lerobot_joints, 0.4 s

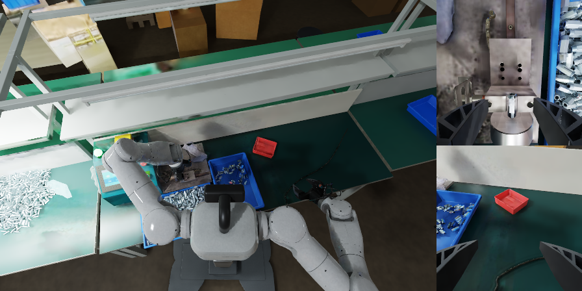R joints 5 50 -30 -121 51 8 34, 262 -407 221, 76 33 -56, 39 -92 -1, 80. L joints 154 53 -111 -102 -71 30 -21, 369 252 95, 0 -2 -100, -96 -26 0, 59. Camera -166 8 1314, 52 2 -85, 1 -100 -1
{"right_j1.pos": 4.8, "right_j2.pos": 50.0, "right_j3.pos": -30.2, "right_j4.pos": -121.1, "right_j5.pos": 51.0, "right_j6.pos": 7.6, "right_j7.pos": 34.3, "right_grip.pos": 100, "left_j1.pos": 154.2, "left_j2.pos": 53.3, "left_j3.pos": -111.5, "left_j4.pos": -102.1, "left_j5.pos": -70.7, "left_j6.pos": 29.7, "left_j7.pos": -20.9, "left_grip.pos": 73}

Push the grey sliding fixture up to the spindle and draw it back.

{"right_j1.pos": 4.8, "right_j2.pos": 50.0, "right_j3.pos": -30.2, "right_j4.pos": -121.1, "right_j5.pos": 51.0, "right_j6.pos": 7.6, "right_j7.pos": 34.3, "right_grip.pos": 100, "left_j1.pos": 153.7, "left_j2.pos": 52.7, "left_j3.pos": -110.5, "left_j4.pos": -102.3, "left_j5.pos": -69.9, "left_j6.pos": 29.6, "left_j7.pos": -20.8, "left_grip.pos": 62}
